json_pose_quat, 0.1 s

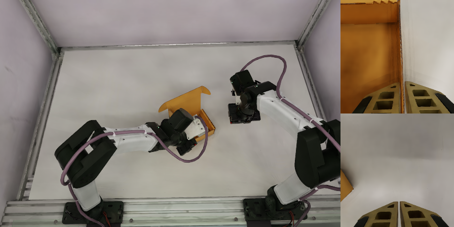R 303 -213 83, 19 1 -98, 4 -100 0, 0. L 243 -42 37, 25 -53 -81, -89 -45 2, 2. Camera -141 21 943, 49 2 -87, -1 -100 -3
{"right": {"position": [0.303, -0.213, 0.083], "rotation": [0.003, -0.995, -0.018, -0.095], "gripper": 0.000}, "left": {"position": [0.243, -0.042, 0.037], "rotation": [0.168, 0.810, -0.499, 0.258], "gripper": 0.002}}

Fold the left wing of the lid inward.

{"left": {"position": [0.239, -0.037, 0.039], "rotation": [0.174, 0.793, -0.528, 0.250], "gripper": 0.000}}
